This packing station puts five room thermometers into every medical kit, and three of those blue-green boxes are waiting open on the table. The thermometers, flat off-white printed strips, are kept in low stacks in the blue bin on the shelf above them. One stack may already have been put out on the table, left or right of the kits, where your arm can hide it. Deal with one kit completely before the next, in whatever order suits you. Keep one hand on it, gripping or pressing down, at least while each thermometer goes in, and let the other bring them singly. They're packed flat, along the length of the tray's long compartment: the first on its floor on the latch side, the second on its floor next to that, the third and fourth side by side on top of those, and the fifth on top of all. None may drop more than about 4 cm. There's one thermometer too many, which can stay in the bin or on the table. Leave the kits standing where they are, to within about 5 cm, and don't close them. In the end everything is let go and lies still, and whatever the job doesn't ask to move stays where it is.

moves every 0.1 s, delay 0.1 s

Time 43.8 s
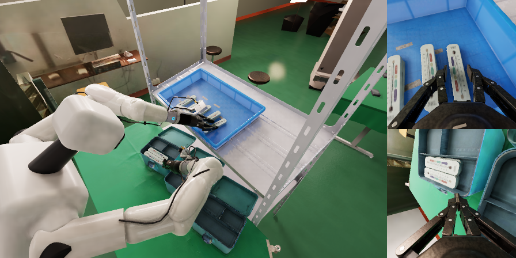C546 R452725397448569550569569477000e487644303 L528682434575559530536502407040e397626419

L500499501499500500485
L500499501500500500489
L500499501500500500489
L500500500500500500489
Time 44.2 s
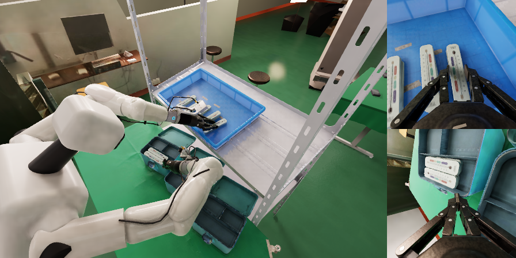C546 R452725397448569550569569477000e487644303 L528682434575559529535501406032e397626420

L499490499500501500490
L498481498500502500490
L495463495500506500490
L491453491500510501490
L469455489498513503490
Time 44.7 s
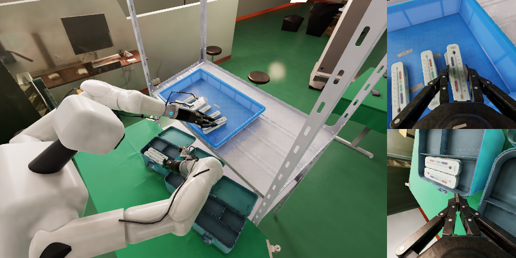C546 R452725397448569550569569477000e487644303 L526673431576561524528503404032e392620422

L447467488496515506490
L434482493494515506490e442497528
L432491495494516505490e444510526
R501501499 L431511496494516505490
